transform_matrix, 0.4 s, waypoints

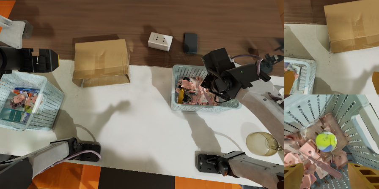R 297 -256 141, 32 -29 -90, -51 -86 9, 54. L 277 358 320, 51 1 -86, 1 -100 0, 94. Camera 53 0 719, 31 6 -95, 8 -100 -4
right matrix: 0.798 -0.507 0.324 0.297 -0.427 -0.857 -0.290 -0.256 0.425 0.093 -0.900 0.141; gripper: 0.054
left matrix: 0.862 0.010 0.507 0.277 0.007 -1.000 0.008 0.358 0.507 -0.003 -0.862 0.320; gripper: 0.094

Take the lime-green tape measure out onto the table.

right matrix: 0.774 -0.536 0.337 0.305 -0.447 -0.840 -0.308 -0.259 0.448 0.088 -0.890 0.129; gripper: 0.053
